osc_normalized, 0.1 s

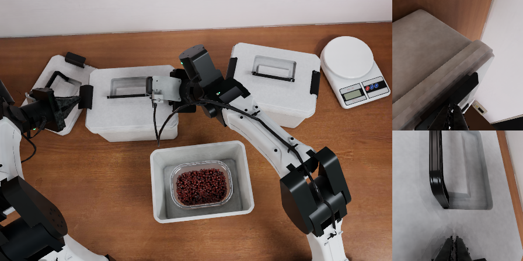R 458 129 161, 34 69 -64, 91 -6 42, 0. L 445 354 163, 59 -57 -57, 71 4 71, 0. Camera 82 26 913, 33 3 -94, -3 -100 -4

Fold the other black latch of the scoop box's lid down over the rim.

[0.000, 0.005, 0.000, 0.000, 0.000, 0.000, 1.00, 0.000, -0.006, -0.020, 0.001, -0.001, 0.010, 1.00]
